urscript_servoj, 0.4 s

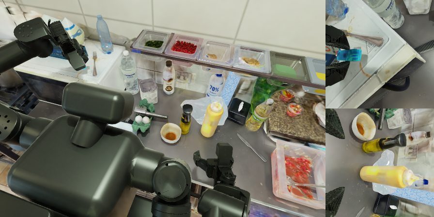R joints 58 -10 -48 -159 -32 45 30, 269 -333 190, 78 23 -58, 27 -96 -1, 95. L joints -116 81 -97 -119 -17 -5 -90, 464 392 358, 39 24 -89, -72 68 -13, 26. Camera -148 -243 959, 59 19 -78, 30 -95 0
servoj([1.0191, -0.1695, -0.8432, -2.7805, -0.5511, 0.7877, 0.5316]) # right
rq_move(0) # right
servoj([-2.0191, 1.4105, -1.7011, -2.0772, -0.2905, -0.0850, -1.5779]) # left
rq_move(185) # left

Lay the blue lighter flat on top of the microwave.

servoj([-1.9775, 1.4457, -1.7412, -2.0259, -0.3458, -0.1294, -1.5017]) # left
rq_move(255) # left
